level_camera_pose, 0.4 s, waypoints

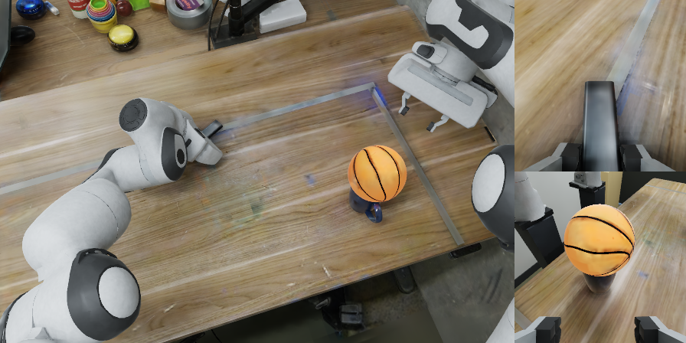R 342 810 525, -41 77 -50, -78 -1 63, 53. L -143 998 591, 37 87 34, 68 0 -73, 28. Camera 1014, 0 90 44, 100 0 0
R585702381459577450422499563053 L464750398537587534568500427028

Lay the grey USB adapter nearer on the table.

R585702381459577450422499563055 L463747398537587534568500427021
